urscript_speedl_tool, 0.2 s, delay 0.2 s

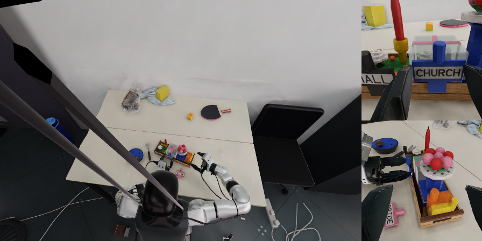R 108 867 406, -79 26 56, 58 0 81, 75. L -47 958 458, 37 1 93, 93 -1 -37, 53. Camera 1012, 2 79 62, 100 -3 0

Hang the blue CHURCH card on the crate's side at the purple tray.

speedl(in_tool([0.000, 0.000, 0.000, 0.00, 0.00, 0.00]), a=5) # right
rq_move(21) # right
speedl(in_tool([-0.022, -0.002, 0.001, 0.00, 0.00, 0.00]), a=5) # left
rq_move(134) # left
